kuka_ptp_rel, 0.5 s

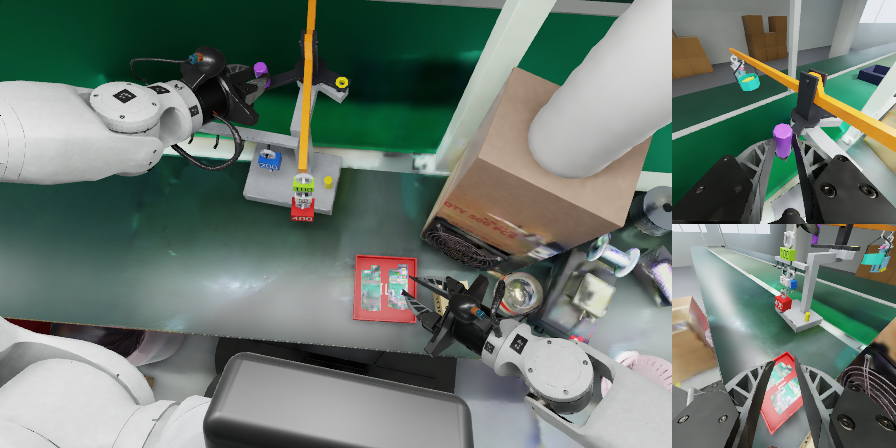R joints -105 -7 44 -126 35 -7 3, 237 -96 157, 40 74 -53, 88 -48 0, 30. L joints 144 34 -103 -110 -102 -20 6, 515 216 274, 76 -41 -50, -47 -88 0, 21. Camera 107 6 907, 27 5 -96, 20 -98 0

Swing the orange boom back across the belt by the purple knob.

R: GRIP(29.8)
L: PTP_REL {A1 1.23, A2 0.64, A3 -1.14, A4 2.66, A5 -1.08, A6 0.40, A7 -1.90}
L: GRIP(0.0)
